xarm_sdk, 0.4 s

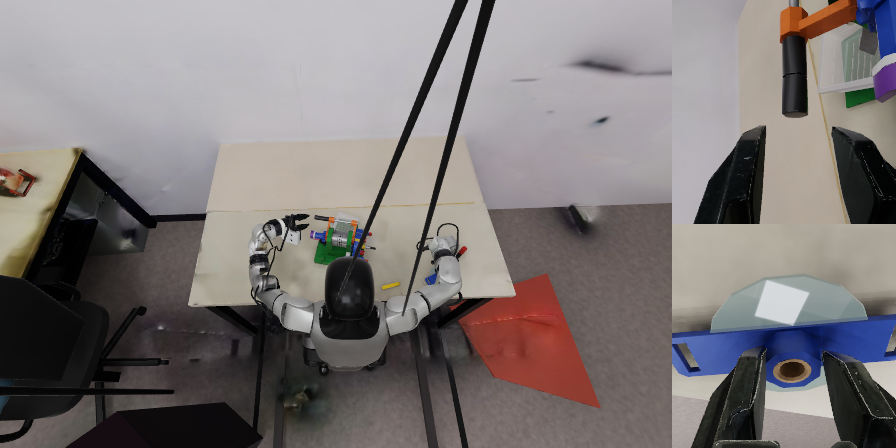R 225 -361 27, -22 -10 -97, 38 -93 0, 28. L 367 151 172, 49 -80 -35, -49 8 -87, 33. Camera -179 24 1119, 49 2 -87, 1 -100 -1
right.set_servo_cartesian([225.3, -360.9, 27.2, 179.8, 14.0, 22.3])
right.set_gripper_position(293)
left.set_servo_cartesian([367.1, 151.0, 171.6, -112.1, -20.5, -140.6])
left.set_gripper_position(339)

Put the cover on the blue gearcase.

right.set_servo_cartesian([229.3, -352.7, 53.9, 182.3, 7.9, 26.4])
right.set_gripper_position(0)
left.set_servo_cartesian([367.1, 151.0, 171.7, -112.1, -20.5, -140.6])
left.set_gripper_position(330)
